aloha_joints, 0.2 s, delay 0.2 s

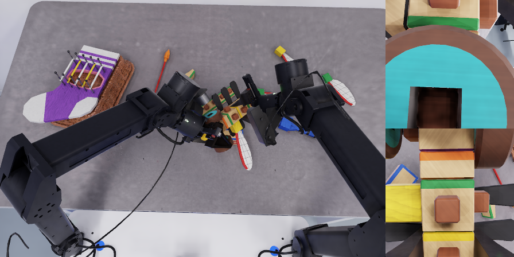R joints 15 85 69 -43 -32 -111, 326 -121 164, 26 62 -74, 62 48 62, 31. L joints -45 104 79 -32 44 -24, 239 -80 150, -19 -77 -60, -42 -49 76, 51. Camera -12 -14 824, 39 1 -92, 3 -100 0
[-0.780, 1.817, 1.377, -0.560, 0.761, -0.428, 0.58, 0.259, 1.479, 1.197, -0.751, -0.553, -1.938, 0.35]

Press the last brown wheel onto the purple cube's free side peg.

[-0.798, 1.863, 1.367, -0.452, 0.762, -0.426, 0.41, 0.277, 1.475, 1.207, -0.751, -0.656, -1.934, 0.18]
